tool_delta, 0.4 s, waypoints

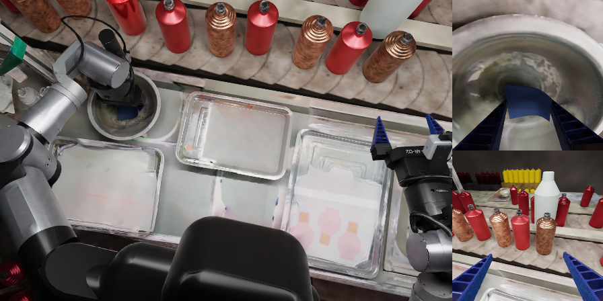R 379 771 226, -5 26 96, 100 1 5, 103. L -284 1050 345, 1 100 0, 100 -1 -10, 62. Camera 1076, 0 98 20, 100 0 0

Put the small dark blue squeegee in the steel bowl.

R473472508504479508444 L500500501500500500512
